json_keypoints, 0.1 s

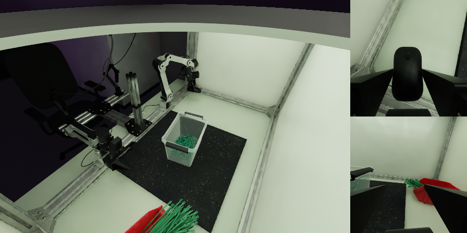R 243 -287 177, 100 3 -6, 4 -99 11, 88. L 125 521 110, 33 11 -94, 33 -94 1, 64. Camera 632 -569 820, -41 65 -64, 85 53 0
{"right": {"points": [122.9, -290.7, 184.0, 240.6, -233.2, 171.4, 244.8, -340.3, 183.0]}, "left": {"points": [85.2, 507.7, 222.1, 138.8, 481.2, 110.0, 111.0, 560.2, 109.3]}}

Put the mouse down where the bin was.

{"left": {"points": [111.6, 497.9, 223.2, 159.2, 490.1, 111.2, 146.3, 531.1, 111.1]}}
